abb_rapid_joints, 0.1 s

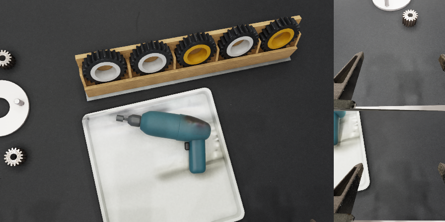R joints -2 2 -1 1 -2 0, 144 -332 129, 88 -1 -48, -1 -100 0, 97. L joints 1 0 -1 2 -2 2, 140 322 135, 89 -2 -46, -5 -100 -6, 97. Camera 304 -4 738, 16 -11 -98, -3 -99 11
T_ROB_R: MoveAbsJ [-2.2,2.0,-0.7,0.6,-1.6,0.0], vmax, fine, tool0;
T_ROB_R: g_MoveTo 97.0;
T_ROB_L: MoveAbsJ [1.3,-0.3,-1.2,1.9,-2.4,2.2], vmax, fine, tool0;
T_ROB_L: g_MoveTo 97.0;

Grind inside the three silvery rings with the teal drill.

T_ROB_R: MoveAbsJ [-1.7,4.3,-3.5,2.2,-2.1,-1.6], vmax, fine, tool0;
T_ROB_R: g_MoveTo 84.4;
T_ROB_L: MoveAbsJ [1.5,1.6,-1.6,0.5,-2.6,0.6], vmax, fine, tool0;
T_ROB_L: g_MoveTo 61.7;
